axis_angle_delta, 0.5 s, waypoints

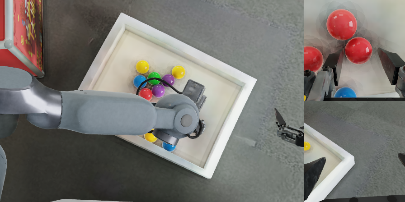R 310 -340 240, 79 21 -58, 27 -96 1, 101. L 279 -109 51, 8 -19 -98, -42 -90 13, 50. Camera 122 -8 1188, 19 1 -98, 4 -100 0

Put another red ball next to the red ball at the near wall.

left position: 0.0 0.2 -0.5; rotation: 0.78 -0.11 0.61 0.4; gripper: 3.3
